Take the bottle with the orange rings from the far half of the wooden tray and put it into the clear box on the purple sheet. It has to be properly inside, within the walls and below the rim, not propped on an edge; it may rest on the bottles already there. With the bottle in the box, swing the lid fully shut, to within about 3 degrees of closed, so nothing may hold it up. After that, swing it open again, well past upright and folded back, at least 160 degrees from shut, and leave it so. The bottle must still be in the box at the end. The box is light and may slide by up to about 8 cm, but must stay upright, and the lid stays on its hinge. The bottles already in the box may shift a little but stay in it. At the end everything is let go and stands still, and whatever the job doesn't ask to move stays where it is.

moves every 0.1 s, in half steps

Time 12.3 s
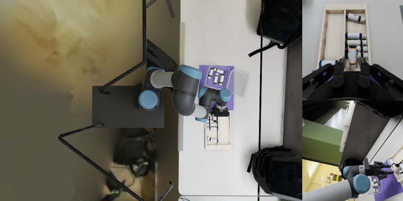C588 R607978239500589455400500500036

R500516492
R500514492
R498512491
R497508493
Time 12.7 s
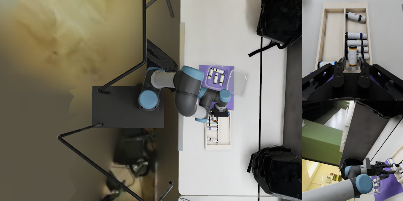C588 R607981238500589455400500500036

R497508493
R499508496
R499510494
R499508496
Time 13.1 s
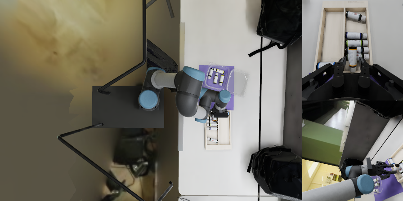C588 R607982237500589455400500500036

R499506494
R499506496
R499506496
R499506496
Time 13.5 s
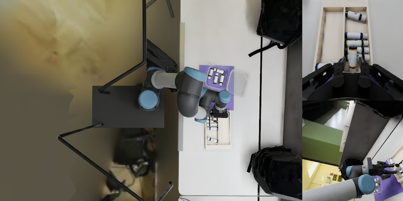C588 R607983237500589455400500500036

R497506495
R497506495
R497506495
R499506496
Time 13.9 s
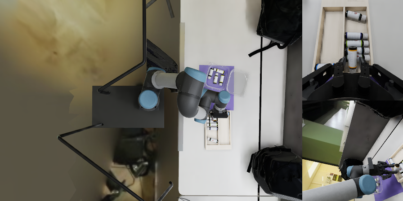C588 R607984236500589455400500500036

R499508496
R499506496
R499506496
R499504496
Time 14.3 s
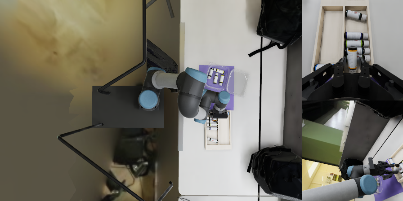C588 R607985236500589455400500500036

R499504496
R499502496
hold
hold
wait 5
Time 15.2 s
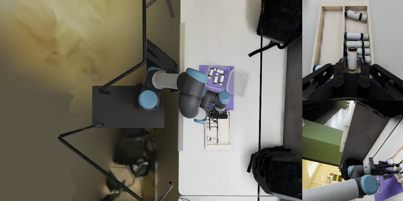C588 R607985235500589455400500500036

R498500500500498500464
R500498500500498500464
R500496500500500500466
R500492500500500498478
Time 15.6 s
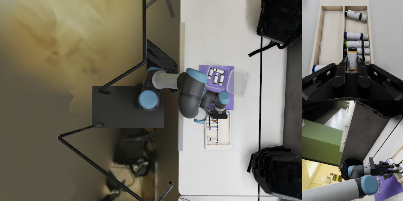C588 R607985235500589455400499499022

R500478500500500498478
R502466500500500498478
R505432515502492502490
R507408528504484503490
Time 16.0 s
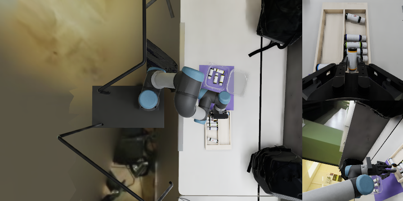C588 R606978237500590456400498497022

R512394564509470506490
R515402587511464506490
R515438568507472504490
R508470530502488500490
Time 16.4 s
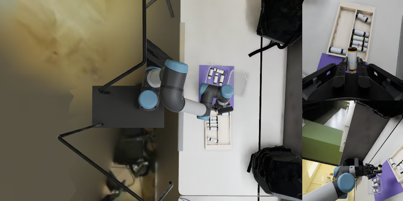C588 R608964248504592461402495480022

R504494501
R502496500
R504496501
R504496501
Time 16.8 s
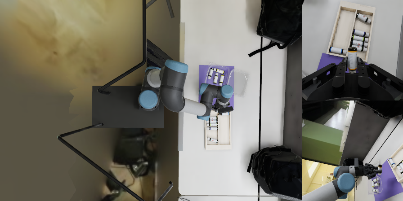C588 R608964248504592461402495480022

R502496500
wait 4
R503502507502496500490
R509506526505484505490
R516514552510468510490
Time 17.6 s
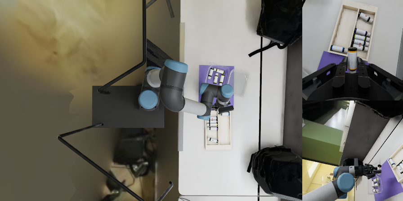C588 R609964251505593463404495474022

R523522580515450515490
R522528602521438518490
R523532619524430521490
R519532630524426521490
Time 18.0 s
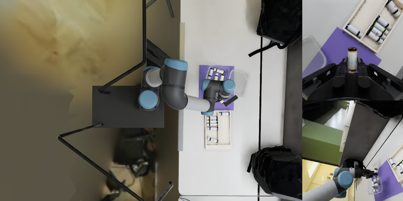C588 R613968269506597477422490438022

R514530633525422519490
R506526632523424517490
R500524620524430515490
R497520606520442512490
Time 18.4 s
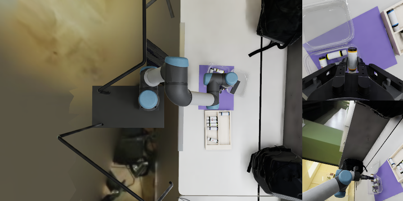C588 R615972290503600492454494411022

R496516581517454507490
R496510552509470504490
R497508524505486503490
R498504508
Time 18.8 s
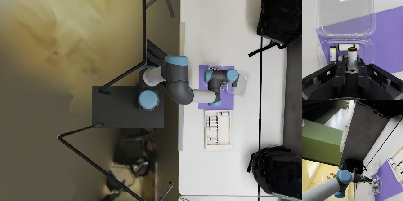C588 R614973301500600500475500403022

R500504500
R498504500
R500504500
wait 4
R501522504
R505562517
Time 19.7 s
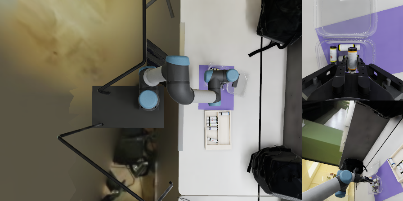C588 R615976301500600500475500403022

R504580521
R501554516
R499518506
hold
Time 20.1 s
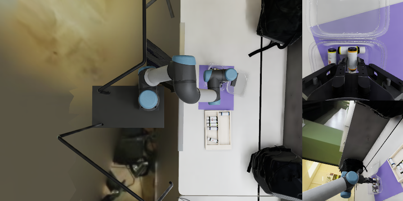C588 R615984304500600500475500403022

hold
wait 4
R500498500500500500530
R500498500500500500530
R500488500500500500530
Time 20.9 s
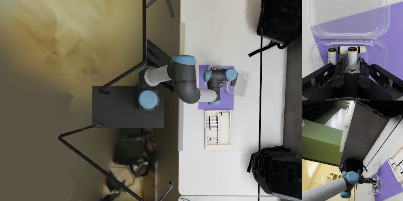C588 R615984304499600500475500403037

R500476500498500500521
R511442515484502501509
R525416529467502502500
R548402555454504503500
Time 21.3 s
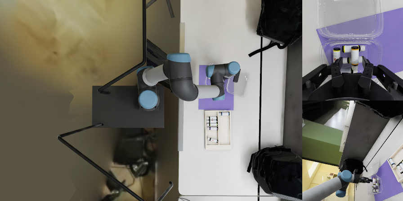C588 R617974307498599488474488404052

R560408569454504503500
R567412583454506503500
R565414582454504503500
R543446551471504502500
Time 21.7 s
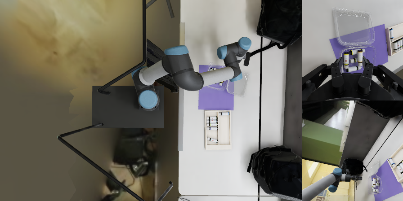C588 R628959321495592461472461412052

R518478520487502502500
hold
hold
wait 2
R506504499496500501500
